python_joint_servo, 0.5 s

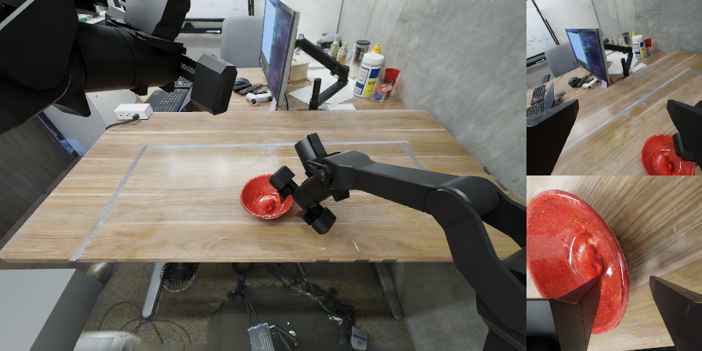R joints 22 117 84 -34 -13 65, 422 -44 51, 27 34 -90, -59 -68 -44, 46. L joints -12 88 103 -34 12 19, 439 119 422, 86 -40 -32, -48 -84 -25, 86. Camera 76 27 544, 69 0 -72, -1 -100 -1
right.servo_j([0.376, 2.036, 1.464, -0.601, -0.218, 1.132])
right.gripper.move(0.046)
left.servo_j([-0.213, 1.543, 1.803, -0.595, 0.212, 0.336])
left.gripper.move(0.086)

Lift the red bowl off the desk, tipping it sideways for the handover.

right.servo_j([0.377, 2.050, 1.466, -0.587, -0.218, 1.136])
right.gripper.move(0.048)
